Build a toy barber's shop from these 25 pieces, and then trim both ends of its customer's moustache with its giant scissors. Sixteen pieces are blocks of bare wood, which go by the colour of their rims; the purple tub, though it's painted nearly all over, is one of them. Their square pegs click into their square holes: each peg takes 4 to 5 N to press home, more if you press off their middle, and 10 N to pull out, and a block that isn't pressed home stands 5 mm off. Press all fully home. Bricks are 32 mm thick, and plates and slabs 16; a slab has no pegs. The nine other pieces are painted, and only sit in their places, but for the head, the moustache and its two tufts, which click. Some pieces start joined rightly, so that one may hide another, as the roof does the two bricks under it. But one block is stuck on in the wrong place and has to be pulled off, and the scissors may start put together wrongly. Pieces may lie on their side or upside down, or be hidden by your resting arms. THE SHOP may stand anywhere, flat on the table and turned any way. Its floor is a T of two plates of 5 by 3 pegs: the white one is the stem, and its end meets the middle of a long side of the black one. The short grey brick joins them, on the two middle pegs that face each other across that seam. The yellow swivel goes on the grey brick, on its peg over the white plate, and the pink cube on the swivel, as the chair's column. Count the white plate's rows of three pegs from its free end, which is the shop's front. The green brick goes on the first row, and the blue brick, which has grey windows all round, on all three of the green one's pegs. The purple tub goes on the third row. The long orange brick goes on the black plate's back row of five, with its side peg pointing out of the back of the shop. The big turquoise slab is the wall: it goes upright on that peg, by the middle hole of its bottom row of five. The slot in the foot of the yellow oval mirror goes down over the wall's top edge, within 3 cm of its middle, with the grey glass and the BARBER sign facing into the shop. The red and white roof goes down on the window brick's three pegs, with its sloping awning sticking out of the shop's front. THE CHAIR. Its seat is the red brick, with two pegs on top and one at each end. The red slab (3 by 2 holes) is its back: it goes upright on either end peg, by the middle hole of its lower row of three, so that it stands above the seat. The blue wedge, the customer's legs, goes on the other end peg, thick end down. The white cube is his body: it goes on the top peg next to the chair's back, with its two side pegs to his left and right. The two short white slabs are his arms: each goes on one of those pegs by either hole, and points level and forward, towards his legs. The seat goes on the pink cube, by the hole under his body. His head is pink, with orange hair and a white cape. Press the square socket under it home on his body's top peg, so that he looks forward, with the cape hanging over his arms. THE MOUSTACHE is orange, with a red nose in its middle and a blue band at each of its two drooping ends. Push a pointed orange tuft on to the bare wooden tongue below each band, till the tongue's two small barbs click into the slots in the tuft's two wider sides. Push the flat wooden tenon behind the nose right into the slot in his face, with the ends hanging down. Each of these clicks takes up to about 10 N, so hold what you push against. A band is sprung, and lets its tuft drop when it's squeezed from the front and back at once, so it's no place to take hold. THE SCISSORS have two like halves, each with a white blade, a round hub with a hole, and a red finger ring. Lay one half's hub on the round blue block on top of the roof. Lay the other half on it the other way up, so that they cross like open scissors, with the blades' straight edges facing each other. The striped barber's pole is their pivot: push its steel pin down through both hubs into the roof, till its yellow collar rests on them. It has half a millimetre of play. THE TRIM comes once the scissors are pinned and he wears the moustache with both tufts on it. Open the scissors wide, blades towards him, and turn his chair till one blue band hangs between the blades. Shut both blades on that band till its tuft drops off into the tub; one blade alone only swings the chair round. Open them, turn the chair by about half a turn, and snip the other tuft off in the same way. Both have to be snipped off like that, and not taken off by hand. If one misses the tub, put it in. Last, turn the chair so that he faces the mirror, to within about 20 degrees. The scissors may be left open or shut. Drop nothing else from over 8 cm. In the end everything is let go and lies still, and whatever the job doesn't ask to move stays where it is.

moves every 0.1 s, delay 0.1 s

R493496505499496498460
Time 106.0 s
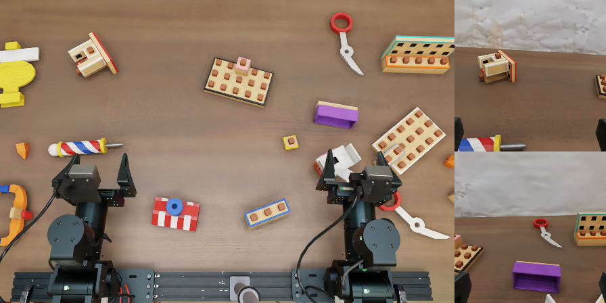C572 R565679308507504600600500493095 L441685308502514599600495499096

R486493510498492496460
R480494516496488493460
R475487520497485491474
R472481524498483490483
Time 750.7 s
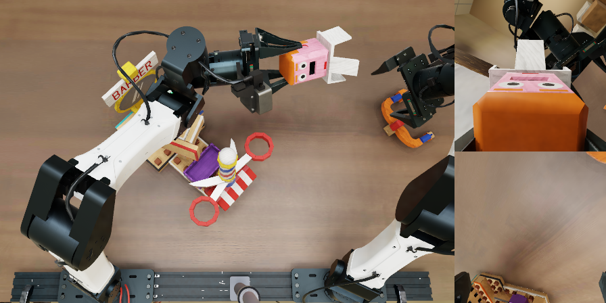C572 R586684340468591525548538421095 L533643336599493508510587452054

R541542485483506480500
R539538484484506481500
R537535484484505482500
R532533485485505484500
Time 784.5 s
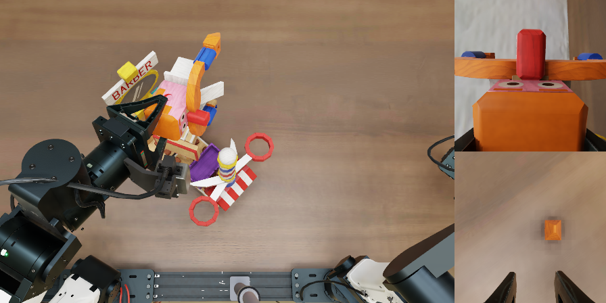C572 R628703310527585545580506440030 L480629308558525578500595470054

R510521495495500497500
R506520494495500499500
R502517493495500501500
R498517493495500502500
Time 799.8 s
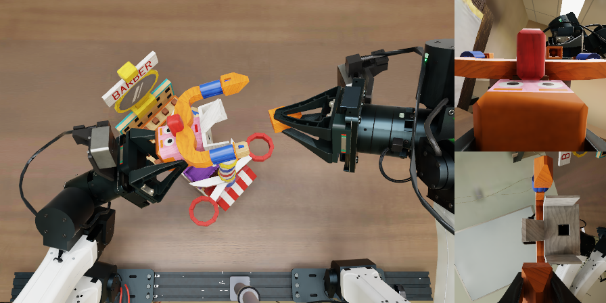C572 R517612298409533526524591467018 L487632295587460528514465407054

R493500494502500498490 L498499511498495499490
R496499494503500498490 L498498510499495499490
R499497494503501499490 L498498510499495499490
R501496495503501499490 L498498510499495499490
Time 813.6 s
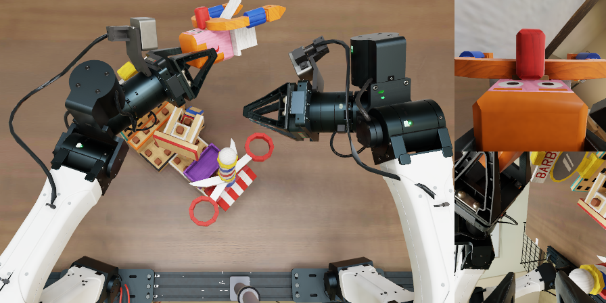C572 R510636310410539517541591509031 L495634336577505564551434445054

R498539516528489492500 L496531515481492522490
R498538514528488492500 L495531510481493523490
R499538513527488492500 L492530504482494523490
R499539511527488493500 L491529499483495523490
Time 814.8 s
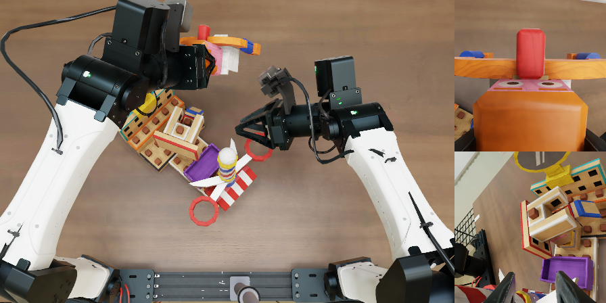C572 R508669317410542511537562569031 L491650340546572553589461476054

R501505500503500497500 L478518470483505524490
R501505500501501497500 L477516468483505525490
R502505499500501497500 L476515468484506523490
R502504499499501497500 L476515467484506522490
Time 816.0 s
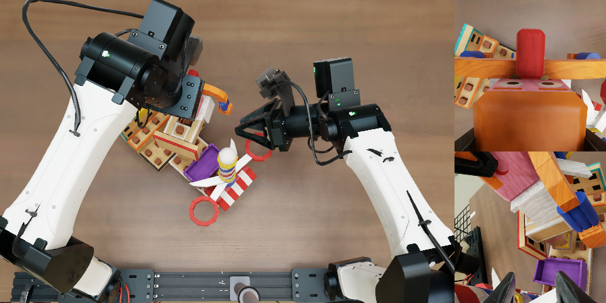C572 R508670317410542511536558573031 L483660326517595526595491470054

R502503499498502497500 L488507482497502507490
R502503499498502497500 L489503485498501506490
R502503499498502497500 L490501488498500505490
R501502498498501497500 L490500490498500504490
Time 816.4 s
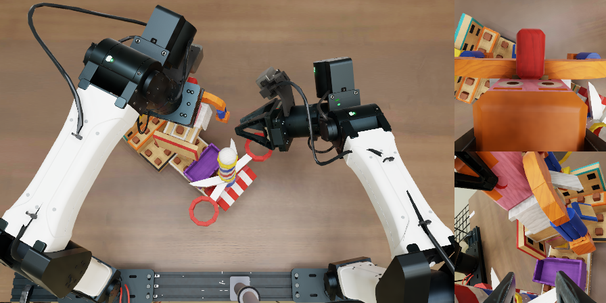C572 R508671318410543511536557573031 L482662324515596524595493468054

R501501498498501498500 L491500490498500504490
R501500498 L491500489498500504490
R501499499 L491500489498500504490
R500498498 L491500489498499504490
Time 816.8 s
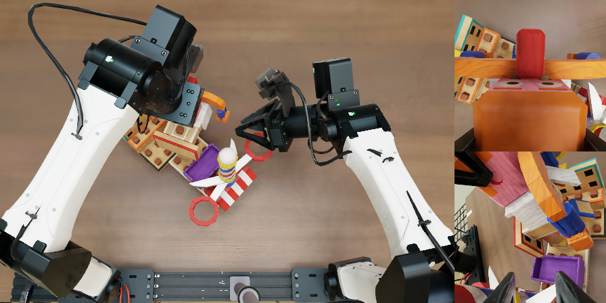C572 R508671317411544512538557573031 L482662324515596524594493468054

R500498498 L490500489498499504490
R500498498 L490500489497499504490
R500498498 L490500488497499504490
R500498498 L490500488497499504490
R500498499 L490500489497499504490
R501498499 L490500489497499504490
R501497499 L490500489497499504490
R500497500 L490500489497499504490
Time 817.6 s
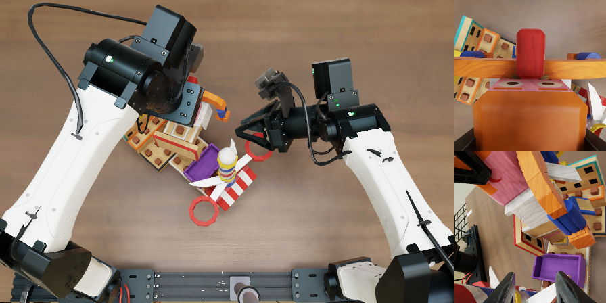C572 R508672317411545511538558572031 L482662324515596525594493468054

R500497500 L490500489497499504490
R500497500 L491500489498499504490
R500497500 L492500491498500503490
R500497500 L495500494
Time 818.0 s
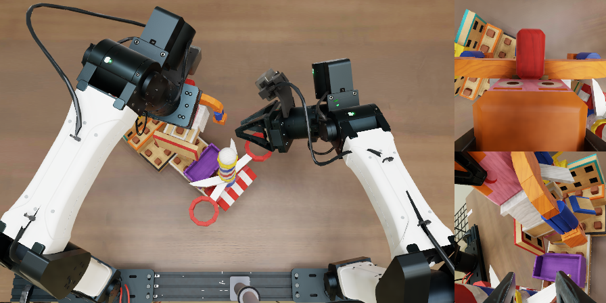C572 R508672317411545511539559571031 L481661323513596524595495468054

R500497500 L497502496
R500497500 L498503497
R500497500 L498503498
R500497500 L498503498
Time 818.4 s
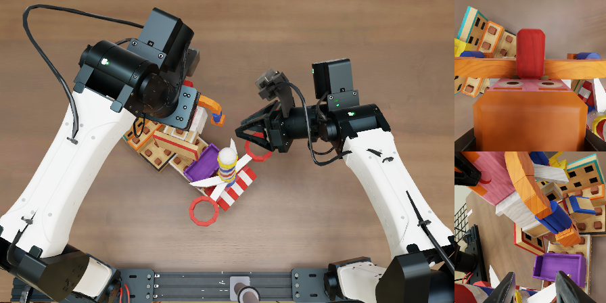C572 R508672317411545511539559571031 L480661322513596523595495468054

R500497501 L498503498
R500498501 L498503498
L498503498
L498503498
L498502498
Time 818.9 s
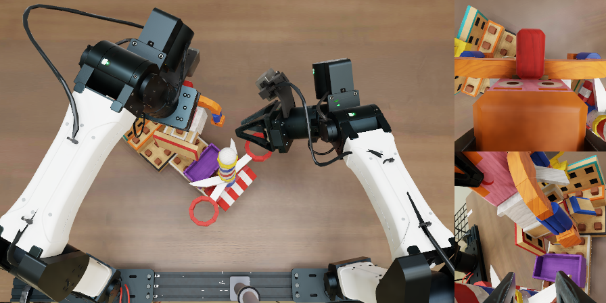C572 R508671317411545511539558572031 L480661322513596523595495468054

hold
hold
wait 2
L500502499
L500504498500501501490
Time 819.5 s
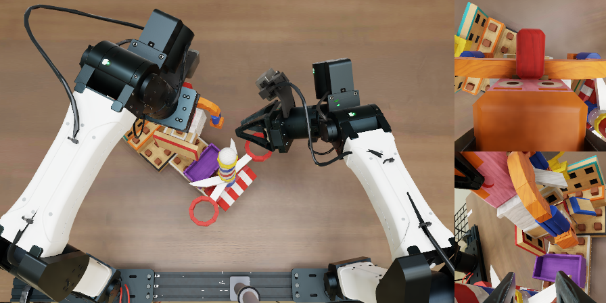C572 R508671317411545511539558572031 L480662321512597522595496468054

L500505498
L500504500502502500490
L501502501503502500490
L502502502504502500490
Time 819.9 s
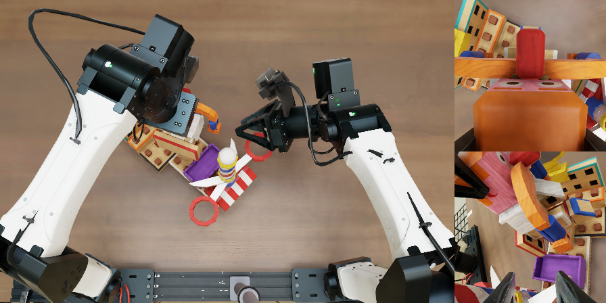C572 R508671317411545512538558572031 L479664320510597520594497467054

L503502503504502500490
L503503503503502500490
L503503503503502500490
L503503503503502499490
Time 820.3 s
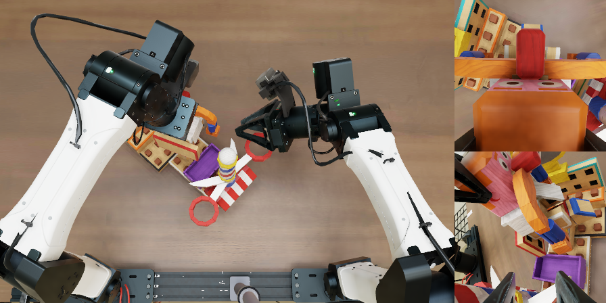C572 R508671317411545512538558572031 L478666319509597521594498466054

L503501502503502499490
L504498502503501499490
L504497503
L504498503
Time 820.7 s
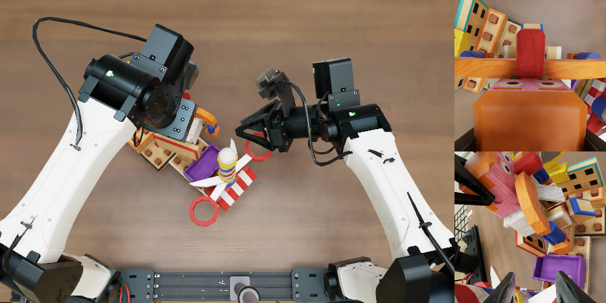C572 R508671317411545512538558572031 L478667319509597522594499465054

L503498503
L503498503
L503498503
L503498503
L503498503
L503498502
L502498501
L502499501
hold
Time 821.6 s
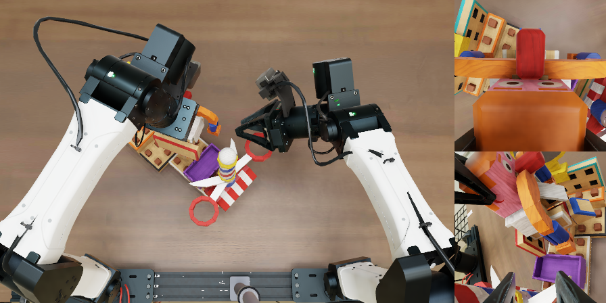C572 R508671317411545512538558572032 L479667320510597523593499464054

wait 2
L500501499
L500503498500501500490
L500504498
L500503498501502501490
L500502499
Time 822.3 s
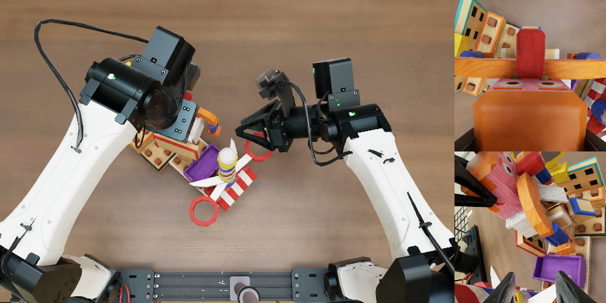C572 R508671317411545512538558572032 L479668319510597523593499464054

hold
hold
hold
hold
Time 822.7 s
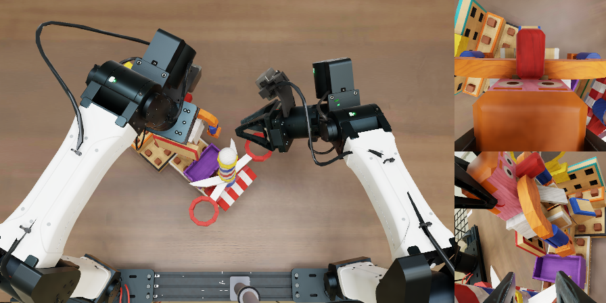C572 R508671317411545512538558572032 L479668319510597524593500463054

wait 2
L500500500
L500502500
L500503500
L500503500
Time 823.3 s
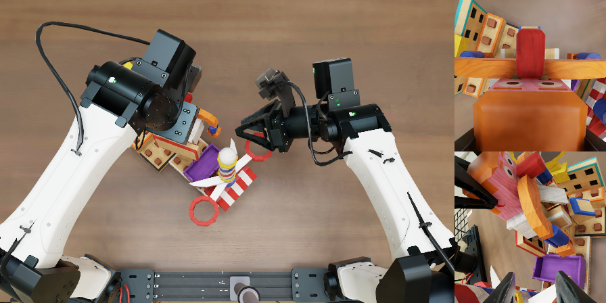C572 R508671317411545512538558572032 L479668319510597524593500463054

L501504501
L501505501
L501507501
L500508501
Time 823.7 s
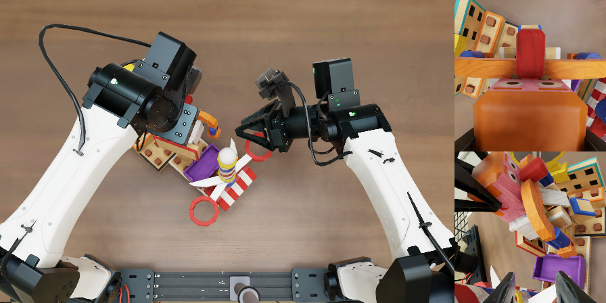C572 R508671317411545512538558572032 L479670319509597524593500463054

L501507501
L501506501
L501505500
L500505500
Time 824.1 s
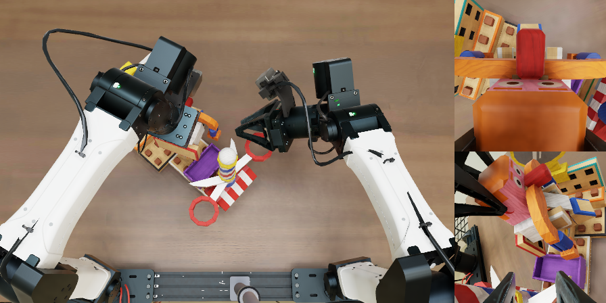C572 R508671317411545512538558572032 L479672319510597524593500462054

L500503500
L500502500
L500502500
L500502500
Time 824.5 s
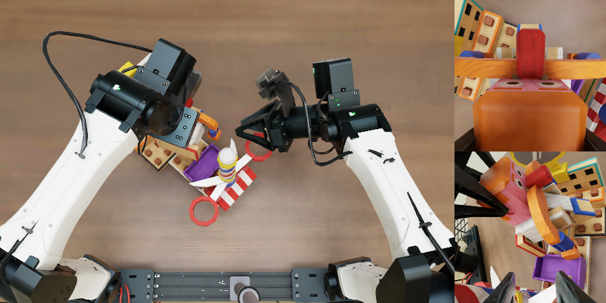C572 R508671317411545512538558572032 L479672319510596525593500462054

L500502500
L500502500
L500502500
L500502500
L500502500
L500502500
L500502500
L500502500
L500502500
L498509495496500502490
L496516491492500503490
L492522489490500506490
L488528487488500509490
L490529484486500508490
L493531481485500507490
L494531478483499506490
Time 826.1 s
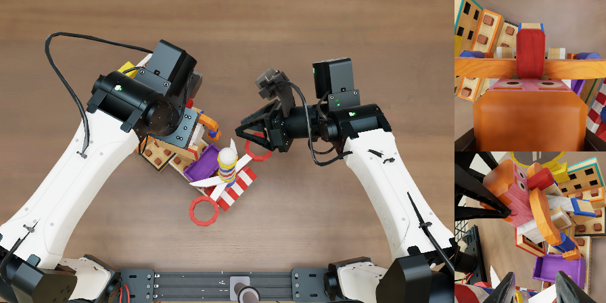C572 R508671317411545512538558572032 L479674319510596525593500462054

L495532474480499505490
L492534470478499506490
L489535466476499508490
L485536466476500511490
L481537465476500513490
L480535469478500514490
L479535473480500514490
L484534473480500511490
L488534473480500509490
L491525481485500507490
L495516488490499504490
L498507495495499501490
L502499502500500499490
L501499501
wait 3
L501501500499504498490
L501501500498508497490
L500501500498513498490
L500501501499517498490
L500501499498520499490
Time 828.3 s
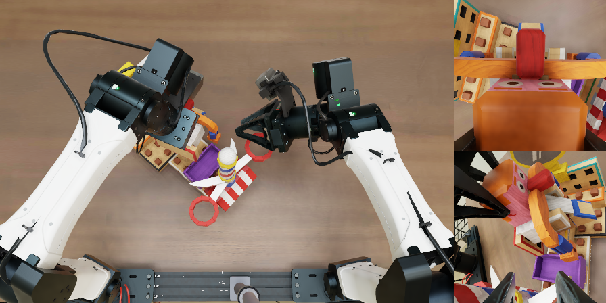C572 R508671317411545512538558572032 L479674319512596524590500456054

L499501497497521500490
L500501498498522501490
L500500499499522501490
L500500500500522500490
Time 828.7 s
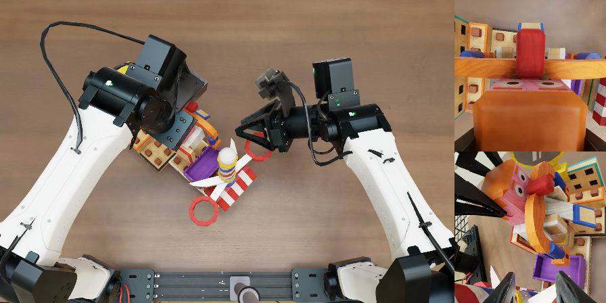C572 R508671317411545512538558572032 L478674319516596521579500439054

L499500501500522500490
L500500501500520500490
L500500501500519500490
L500500501499516500490
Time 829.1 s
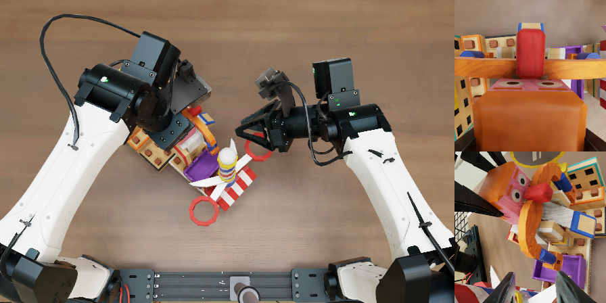C572 R508671317411545512538558572032 L478674319519596519568501426054

L500500502499514500490
L500500502499509500490
L500500501499506499490
L500500501499503499490
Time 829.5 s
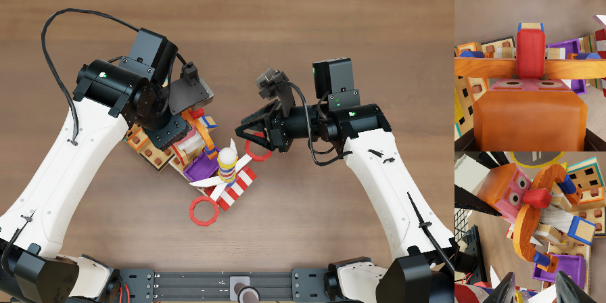C572 R508671317411545512538558572032 L478674319521596516557501418054

hold
hold
hold
R500500500500500500468 L500500501499500500519
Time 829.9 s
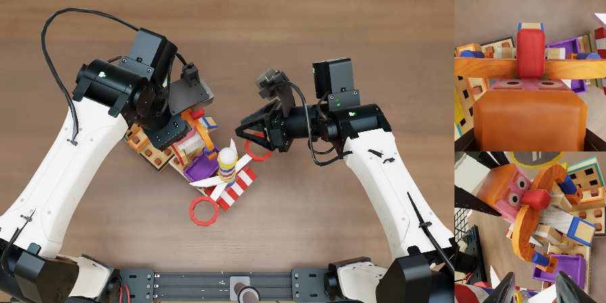C572 R508671317411545512538558572032 L478674319521596516555502417054

R500500500500500500468 L501500500500500500519
R500500500500500500487 L501500499500500500515
hold
R507497499497500496500 L497488497
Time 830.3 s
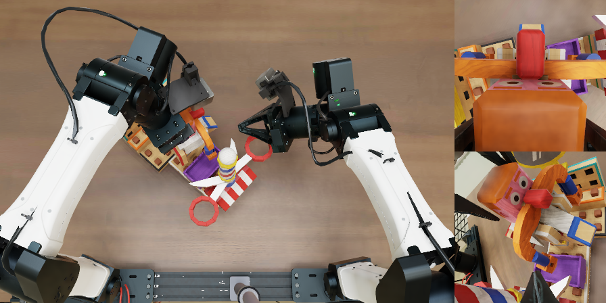C572 R508671317411545512538558572000 L478673319521596516555502416071

R513494498494501492500 L494476495
R517497497493499487500 L491464488499496498500
R520506494493499483500 L488462480497491497500
R516513491493498484500 L489475477494491497500
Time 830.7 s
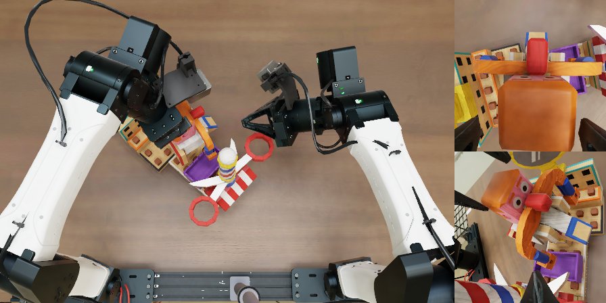C572 R510667318414550510541557571000 L477665320523595520556504417071

R519517489491497481500 L492486476494486495500
R522516489491496479500 L495494478495482492500
R523515490491495476500 L496498476494477491500
R524516486491494474500 L496500476493475490500
